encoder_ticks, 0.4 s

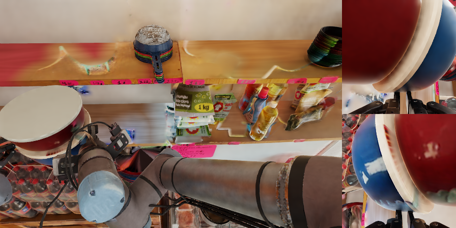R joints 141 -72 117 -195 -110 121, 398 242 260, 78 40 -48, 55 -9 83, 11. L joints 120 -94 141 -181 -138 -72, 406 468 259, 79 -40 -48, -55 -9 -83, 12. Camera 49 7 744, 67 -3 -74, -4 -100 1
3650,1229,3378,-169,794,3430,11,3418,973,3654,-13,477,1234,12

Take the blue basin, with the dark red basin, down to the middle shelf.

3615,1443,3412,-427,834,3410,12,3367,1334,3708,-463,504,1185,12
